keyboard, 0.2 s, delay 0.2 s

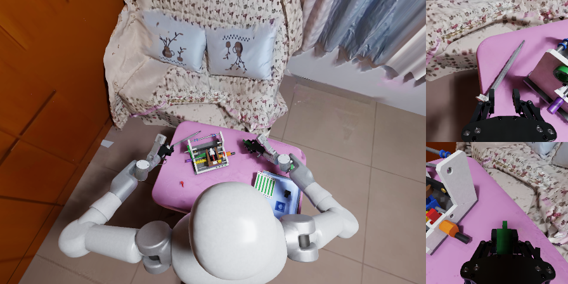R 189 1161 461, -63 46 63, 71 1 71, 22. L -266 1112 426, 31 62 72, 90 5 -43, 28. Camera 1262, -1 93 37, 100 2 0

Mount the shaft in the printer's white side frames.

R> a13 r6 s8 x22 L> a5 f6 k1 e3 j1 x1
